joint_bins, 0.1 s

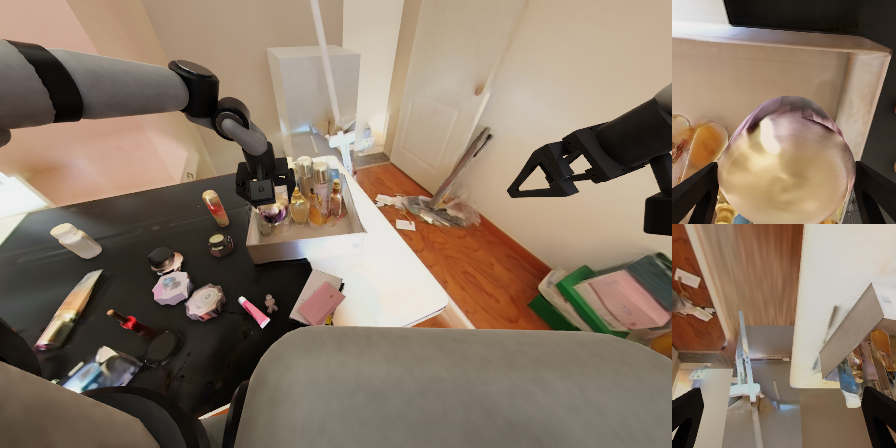R joints -67 114 -40 -143 -75 -59 4, 350 -250 313, 42 19 -89, -41 91 0, 89. L joints -86 57 -79 -88 -15 -52 -65, 455 216 181, 0 -1 -100, -24 97 -1, 75. Torso joints 582. Base. Camera 62 60 508, 70 1 -71, 2 -100 1

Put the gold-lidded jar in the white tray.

128 128 128 128 128 128 128 253 129 126 128 128 128 132 127 195 128 128 128 128
